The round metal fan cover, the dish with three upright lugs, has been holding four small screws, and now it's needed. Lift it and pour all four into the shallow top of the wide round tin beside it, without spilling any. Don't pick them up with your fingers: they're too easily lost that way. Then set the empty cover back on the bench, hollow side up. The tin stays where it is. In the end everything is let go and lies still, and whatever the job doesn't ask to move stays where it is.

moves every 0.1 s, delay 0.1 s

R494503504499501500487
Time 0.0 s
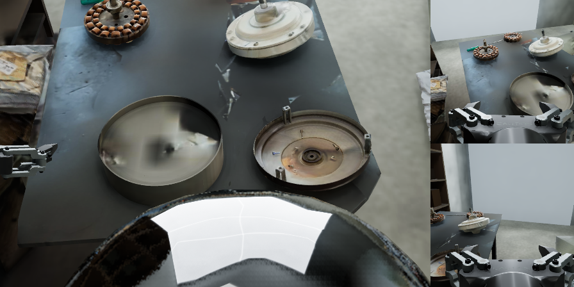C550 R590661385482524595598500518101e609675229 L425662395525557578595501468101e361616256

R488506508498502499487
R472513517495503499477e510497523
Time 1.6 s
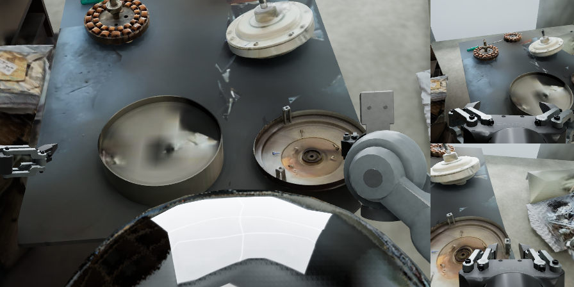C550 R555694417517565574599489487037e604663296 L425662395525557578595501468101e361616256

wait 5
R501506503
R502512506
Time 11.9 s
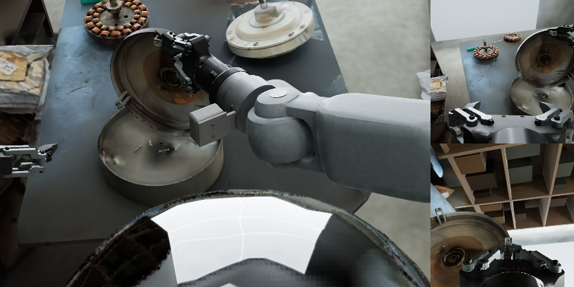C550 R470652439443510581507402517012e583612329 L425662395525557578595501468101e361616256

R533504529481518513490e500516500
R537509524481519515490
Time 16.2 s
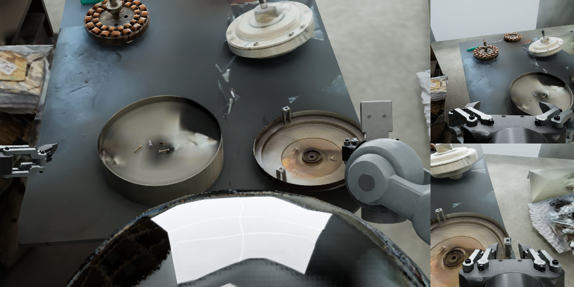C550 R557705423516565574599490488036e610645303 L425662395525557578595501468101e361616256

R495470483500500501533
R493468480501500501540
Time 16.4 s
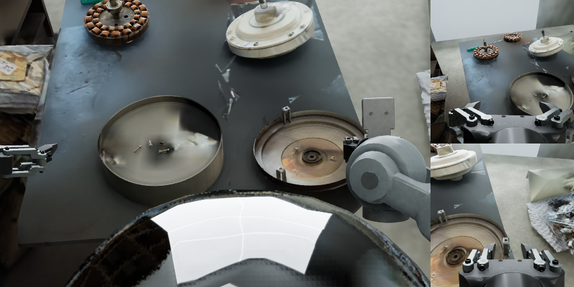C550 R557699419516566574599490487063e612644302 L425662395525557578595501468101e361616256

R493469478501499500539
R492477481500499500528
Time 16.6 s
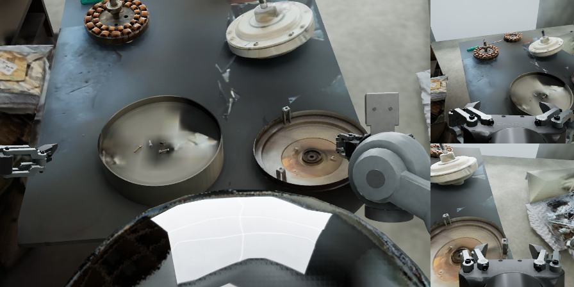C550 R556694416517565574599490487079e614642301 L425662395525557578595501468101e361616256

R494482486500499500514
R496491492e504491499
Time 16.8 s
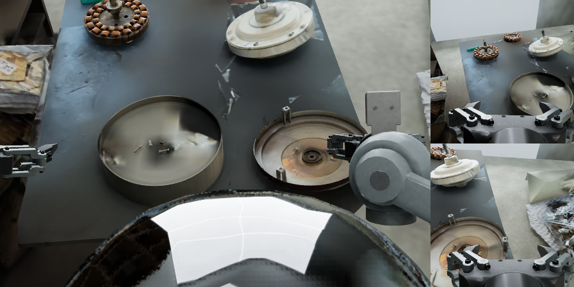C550 R555690412516565574599490487099e615641300 L425662395525557578595501468101e361616256

R500496497e503492500
hold
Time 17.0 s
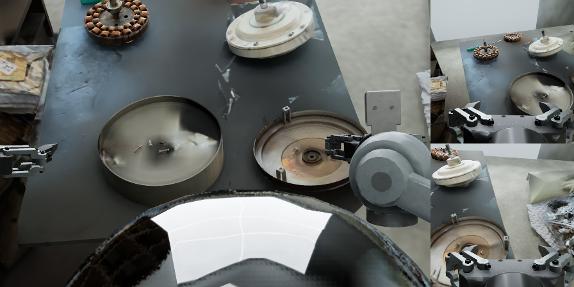C550 R554688411516565574599490488101e616640300 L425662395525557578595501468101e361616256

hold
hold
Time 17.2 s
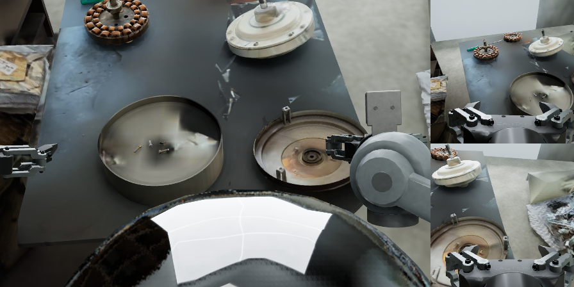C550 R555688411516565574599490488101e616639300 L425662395525557578595501468101e361616256

hold
hold
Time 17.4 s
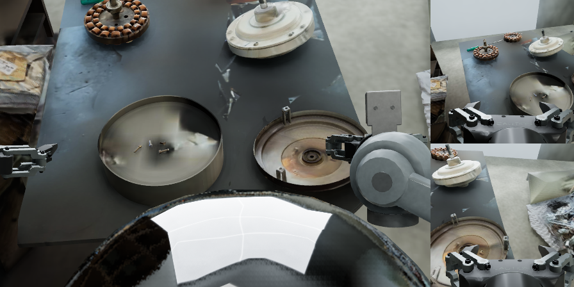C550 R555688411516565574599490488101e616639300 L425662395525557578595501468101e361616256

hold
hold
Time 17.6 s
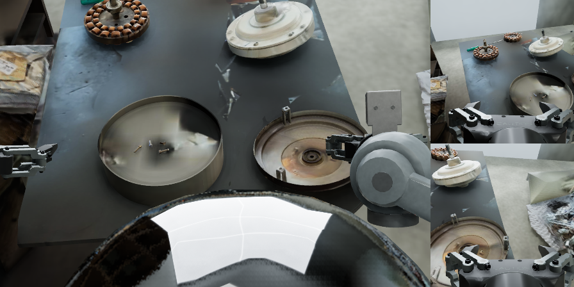C550 R555688411516565574599490488101e616639300 L425662395525557578595501468101e361616256

hold
hold
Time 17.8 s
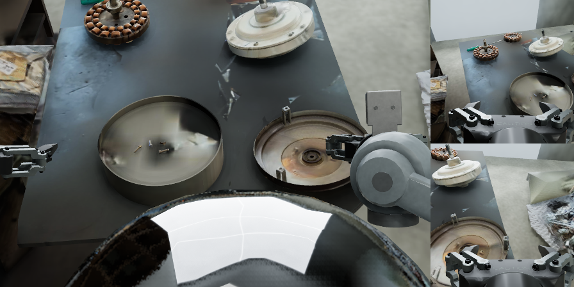C550 R555688411516565574599490488101e616639300 L425662395525557578595501468101e361616256

hold
hold
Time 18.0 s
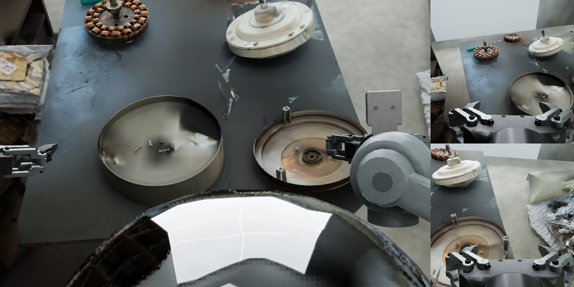C550 R555688411516565574599490488101e616639300 L425662395525557578595501468101e361616256

hold
hold
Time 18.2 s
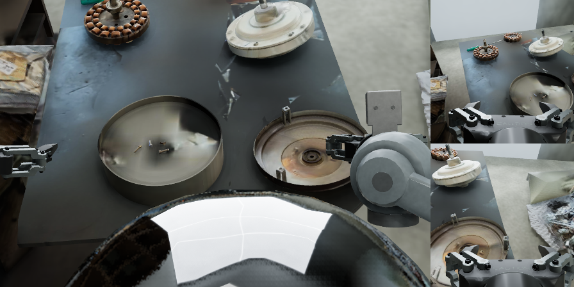C550 R555688411516565574599490488101e616639300 L425662395525557578595501468101e361616256

done
